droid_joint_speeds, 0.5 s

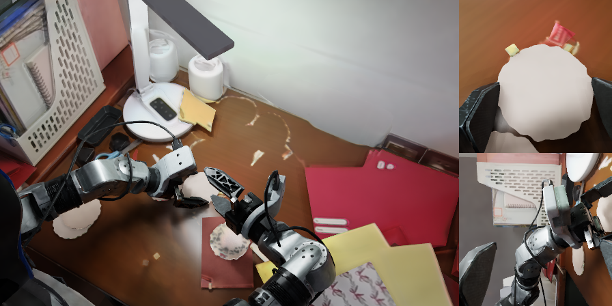R joints -46 -17 -27 38 63 91 25, 332 -41 139, 31 95 -7, 1 -8 -100, 82. L joints -43 27 -36 19 -29 36 -17, 381 26 10, 55 -55 -63, -70 -71 0, 70. Camera 19 -239 759, 51 27 -82, 47 -88 0

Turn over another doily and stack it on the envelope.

[0.03, -0.08, 0.18, 0.05, 0.27, -0.10, -0.09, 0.00, 0.04, 0.13, 0.11, -0.29, -0.09, 0.16, 0.00, 0.34]
